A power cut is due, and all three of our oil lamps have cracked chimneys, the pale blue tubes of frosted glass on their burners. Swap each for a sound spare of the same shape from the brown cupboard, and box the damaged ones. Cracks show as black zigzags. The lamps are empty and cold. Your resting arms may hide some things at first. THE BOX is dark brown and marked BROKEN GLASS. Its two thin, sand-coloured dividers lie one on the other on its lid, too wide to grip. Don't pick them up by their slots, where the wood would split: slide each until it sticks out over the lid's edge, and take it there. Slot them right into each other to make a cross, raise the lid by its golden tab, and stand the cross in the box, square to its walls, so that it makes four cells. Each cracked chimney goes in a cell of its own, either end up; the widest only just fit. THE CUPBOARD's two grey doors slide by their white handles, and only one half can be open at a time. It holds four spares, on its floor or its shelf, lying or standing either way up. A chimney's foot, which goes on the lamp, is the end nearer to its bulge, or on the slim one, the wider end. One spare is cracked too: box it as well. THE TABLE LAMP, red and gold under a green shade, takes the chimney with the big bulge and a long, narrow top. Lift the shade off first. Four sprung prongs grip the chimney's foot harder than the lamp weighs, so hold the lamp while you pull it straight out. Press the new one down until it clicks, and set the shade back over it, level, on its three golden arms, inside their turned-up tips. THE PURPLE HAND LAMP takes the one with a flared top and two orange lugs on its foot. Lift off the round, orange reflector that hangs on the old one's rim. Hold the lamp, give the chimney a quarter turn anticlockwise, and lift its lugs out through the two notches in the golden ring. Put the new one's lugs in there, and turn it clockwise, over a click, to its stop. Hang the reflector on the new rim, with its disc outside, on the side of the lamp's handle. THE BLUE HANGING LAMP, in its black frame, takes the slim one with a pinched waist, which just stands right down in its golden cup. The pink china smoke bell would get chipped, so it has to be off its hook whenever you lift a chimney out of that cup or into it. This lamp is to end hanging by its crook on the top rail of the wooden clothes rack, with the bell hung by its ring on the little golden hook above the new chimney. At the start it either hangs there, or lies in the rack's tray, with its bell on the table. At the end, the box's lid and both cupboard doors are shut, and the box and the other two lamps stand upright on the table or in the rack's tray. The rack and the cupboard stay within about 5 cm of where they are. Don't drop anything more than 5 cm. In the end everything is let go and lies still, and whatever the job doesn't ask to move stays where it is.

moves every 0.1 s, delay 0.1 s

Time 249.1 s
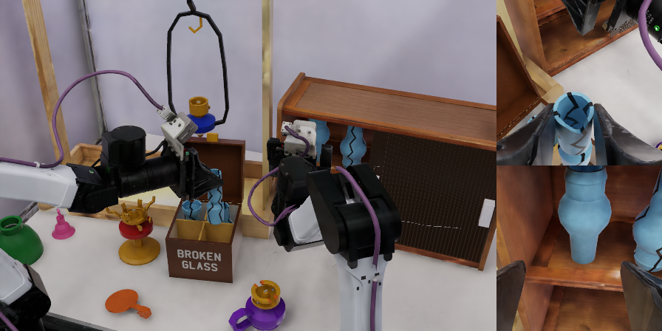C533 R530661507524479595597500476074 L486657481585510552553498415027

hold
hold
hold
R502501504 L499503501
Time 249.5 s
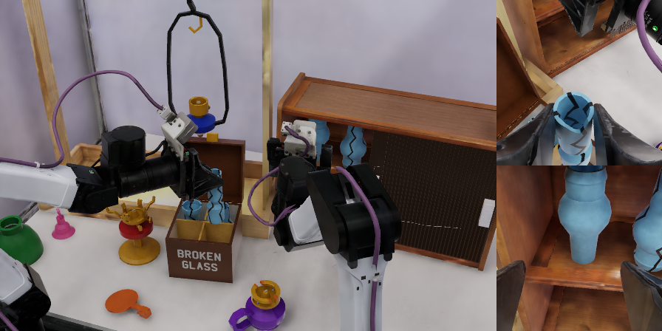C533 R530661507524479595597500476074 L486657481585510552552499415027

R503502507501500499500 L499506501
R505501513502500499500 L499509501501500500490
R506501520503500498500 L499510501
R504501525504499498500 L499510502501500498490
R504500527505498498500 L499508502
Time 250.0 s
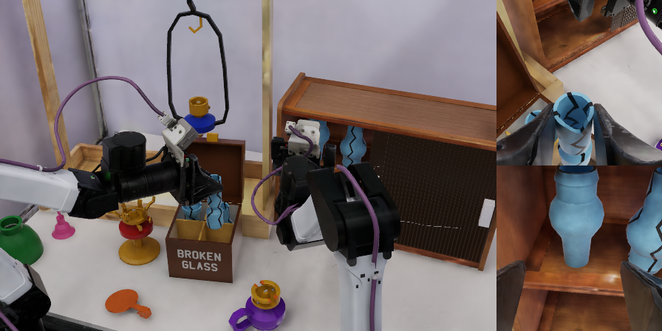C533 R533662511525478594597500474074 L485661480585511551552500414027

R503498526505498498500 L500509503
R503496526506498498500 L500509502
R503495526506498498500 L501510503
R503496525505498497500 L500510503
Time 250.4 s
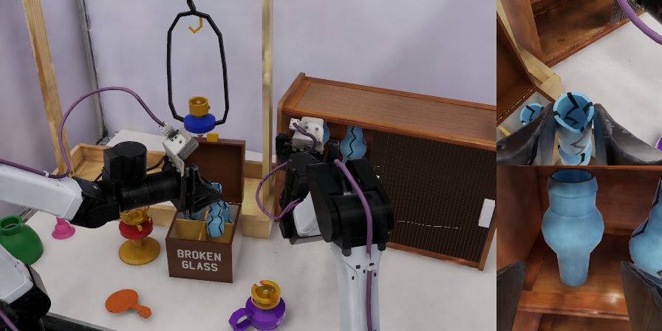C533 R535662518525474593597500474074 L485667480585511551551500414027

R503498523504499497500 L500510503
R502499521504499497500 L500510502
R501500520504498497500 L500510502
R501502519503498497500 L500511503
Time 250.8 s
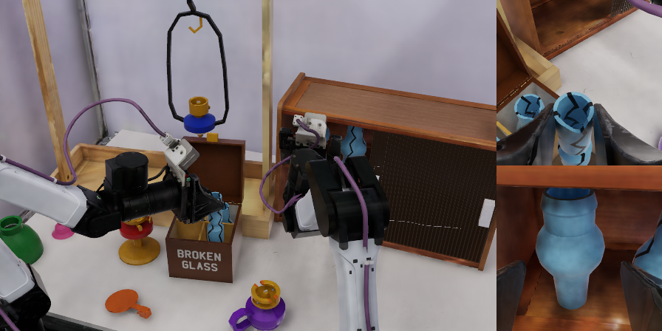C533 R537662522525471593597501474074 L485671480585511551551500414027

R502502519503499498500 L500511503501499498490
R502501519503499498500 L500510504501499497490
R501501518503499498500 L500509503502499497490
R501502517503499498500 L500509504502499497490
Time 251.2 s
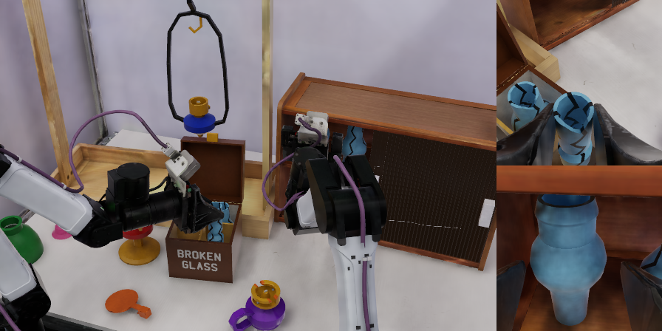C533 R538662527524469592597501475074 L485677480585511551551500414027

R500502513502499498500 L500508503502499497490
R499501509502499498500 L500507504502499497490
R498501506502499498500 L500507503501499497490
R498500506 L500507504501499497490
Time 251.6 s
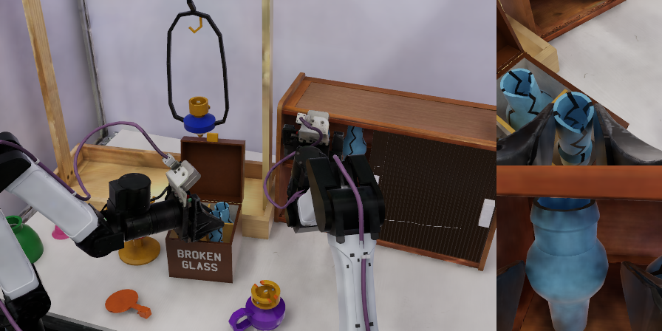C533 R539662528524469592597501475074 L485683480585511551551500414027

R498501506 L500508503501499497490
R498502506 L500509503501499497490
R498502505500499498470 L500508503501499497490
R499501503500499498470 L500506503501499497490
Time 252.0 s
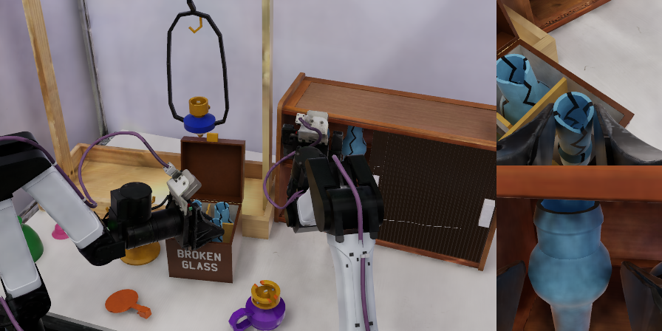C533 R538663530523468592597500475067 L485688480585512551551500414027

R500499501500500499478 L501500503502499497490
R500498501501500499487 L500497503501499497490
R500498500501500500487 L499498503
R500498500501500500487 L499498504
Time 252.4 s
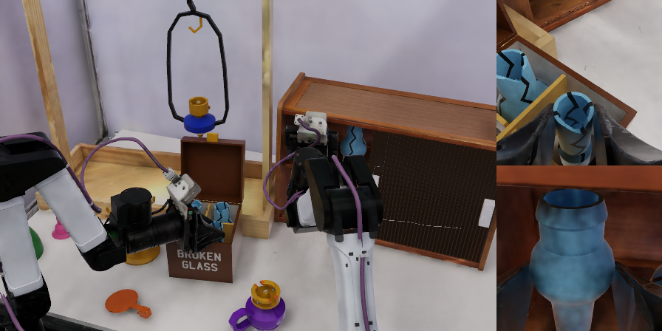C533 R538663530523467592597499476059 L485689480586509551551500414027

R500495499 L499498503500499499515
R499491498 L499499503500499500515
R499488497 L499499502500499499513
R498485496 L499500502
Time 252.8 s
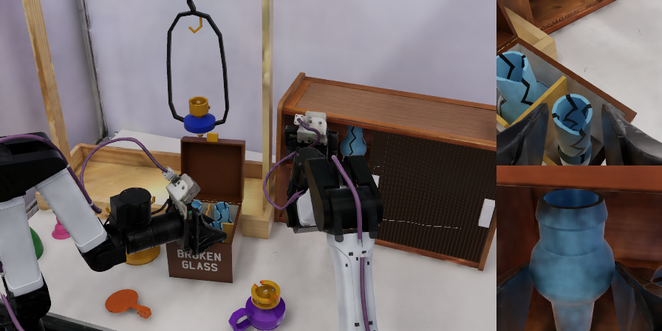C533 R538663530523467592597499476059 L485688480586508551551500414041

R498485496 L497494501
R498485496 L496491500
R498485496 L495488499
R498485496 L496490498
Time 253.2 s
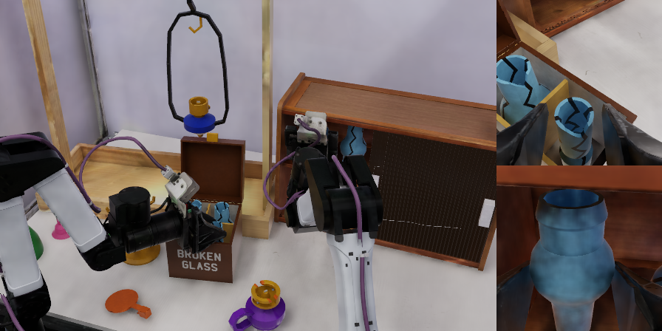C533 R538663530522468592597498476059 L485685480586506551551500414041

R499486496 L496494498
R500486496 L496499499497499503500
R500488497 L496498498497499503500
R500493498 L496494498498499502500
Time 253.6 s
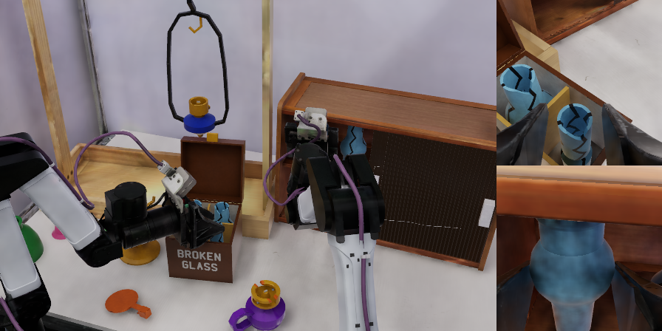C533 R538660530522468592597498476059 L484683480586506551551500414041

R500498499 L496492499
L497495499
L499498499498500502500
hold
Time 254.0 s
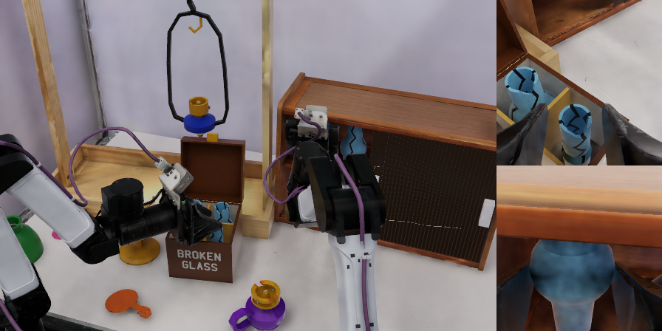C533 R538659529522467592597498476059 L483681479586506551551500414041

hold
hold
L500498501
L501496501
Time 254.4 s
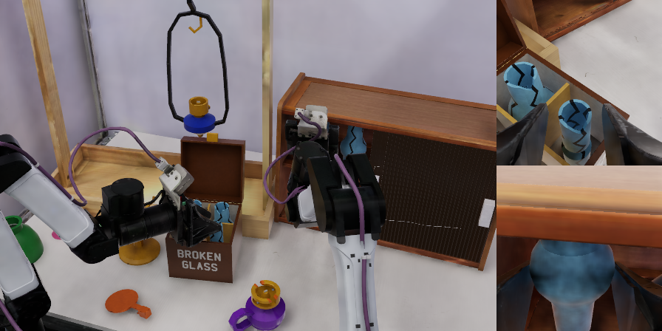C533 R538659529523467592597498476059 L483682479585509551551500414041

L501495502
L502495502
R500502500 L501497502
R500503500
